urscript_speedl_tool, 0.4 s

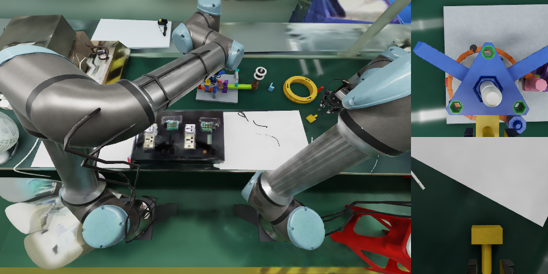R 603 684 427, -14 99 -9, -50 0 86, 24. L 12 598 564, 0 100 -1, 99 0 -13, 32. Camera 753, 0 93 38, 100 0 0

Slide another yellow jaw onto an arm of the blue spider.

speedl(in_tool([0.000, 0.000, 0.000, 0.00, 0.00, 0.00]), a=5) # right
rq_move(185) # right
speedl(in_tool([0.001, 0.000, -0.054, 0.00, 0.00, 0.00]), a=5) # left
rq_move(161) # left
